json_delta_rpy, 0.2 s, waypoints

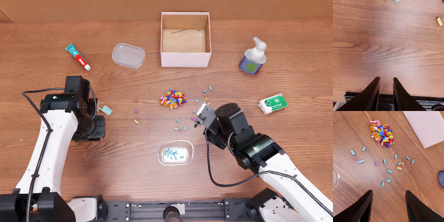R 263 -117 143, 57 21 -79, 73 -57 38, 43. L 225 255 130, -3 -2 -100, 7 -100 1, 19. Camera 24 31 909, 34 0 -94, -2 -100 0

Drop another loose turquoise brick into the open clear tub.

{"right": {"position": {"x": 7.0, "y": 34.0, "z": -7.4}, "rotation": {"roll": -5.3, "pitch": 6.6, "yaw": 8.2}, "grip": 0.41}, "left": {"position": {"x": 5.4, "y": 4.7, "z": 9.5}, "rotation": {"roll": 0.6, "pitch": -1.5, "yaw": -1.1}, "grip": 0.21}}
